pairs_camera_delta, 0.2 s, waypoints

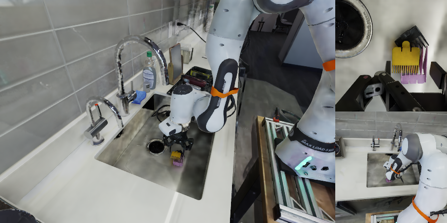R 45 194 792, -4 80 60, 97 17 -16, 61. Camera 688, 5 -80 -60

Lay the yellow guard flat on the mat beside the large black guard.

position x=-4 y=+10 z=+6 rotation rx=-0.2 ry=-0.5 rz=+0.7 grip=-1
